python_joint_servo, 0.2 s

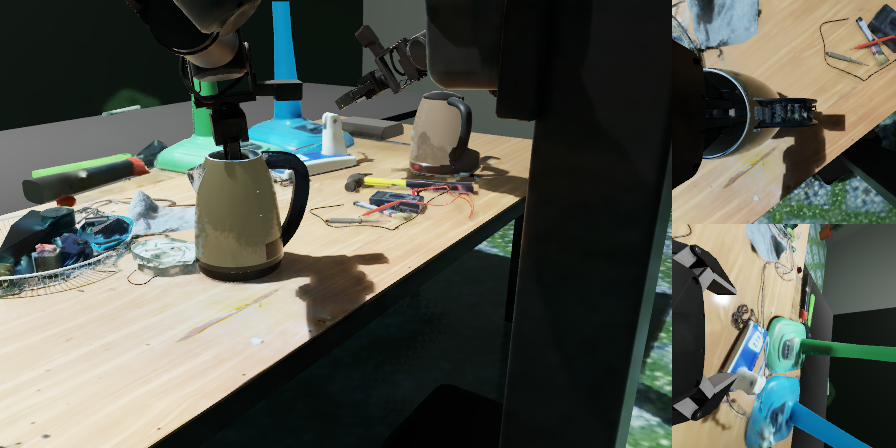R joints 8 -8 -16 -115 8 45 36, 469 -329 195, 81 20 -56, 25 -97 1, 107. L joints -21 65 -54 -122 -32 12 -76, 285 232 149, -6 -7 -100, -77 63 0, 13. Camera -443 951 436, 55 -76 -33, -81 -59 0
right.servo_j([0.132, -0.146, -0.287, -2.008, 0.136, 0.781, 0.622])
right.gripper.move(0.107)
left.servo_j([-0.366, 1.136, -0.944, -2.134, -0.563, 0.204, -1.318])
left.gripper.move(0.013)

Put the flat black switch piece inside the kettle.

left.servo_j([-0.366, 1.136, -0.944, -2.134, -0.564, 0.204, -1.317])
left.gripper.move(0.000)
